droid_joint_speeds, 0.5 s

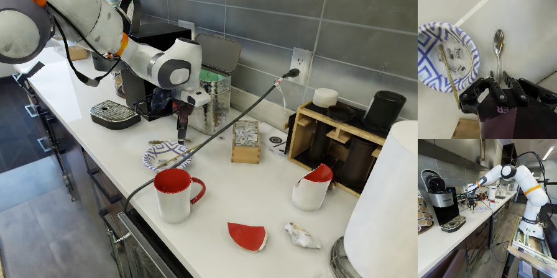R joints 1 41 8 -87 -2 124 42, 680 111 15, -10 7 -99, 55 83 0, 33. Camera 246 -586 547, 53 65 -54, 78 -62 1

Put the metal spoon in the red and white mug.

[0.00, 0.00, 0.00, 0.00, -0.01, -0.01, 0.00, 1.00]
